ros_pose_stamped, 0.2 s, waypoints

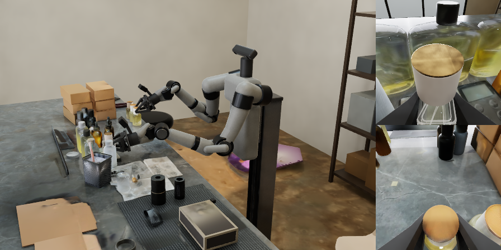R 493 -333 83, 89 0 -45, 0 -100 0, 33. L 720 46 62, 96 -19 -22, -20 -98 -1, 28. Base. Camera 1007 1700 758, -35 -87 -34, -93 37 0
right_pose: {position: {x: 0.4935, y: -0.3329, z: 0.0826}, orientation: {x: -0.853, y: 0.000, z: -0.523, w: 0.002}}
right_gripper: {position: 0.0334}
left_pose: {position: {x: 0.7203, y: 0.0457, z: 0.0622}, orientation: {x: 0.776, y: -0.079, z: 0.623, w: 0.059}}
left_gripper: {position: 0.0279}
base: {forward: 0.0000, left: 0.0000, turn_left: 0.000}

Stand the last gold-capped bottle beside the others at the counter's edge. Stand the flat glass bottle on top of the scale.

right_pose: {position: {x: 0.4935, y: -0.3329, z: 0.0826}, orientation: {x: -0.853, y: -0.001, z: -0.522, w: 0.003}}
right_gripper: {position: 0.0203}
left_pose: {position: {x: 0.7195, y: 0.0438, z: 0.0602}, orientation: {x: 0.779, y: -0.084, z: 0.619, w: 0.062}}
left_gripper: {position: 0.0130}
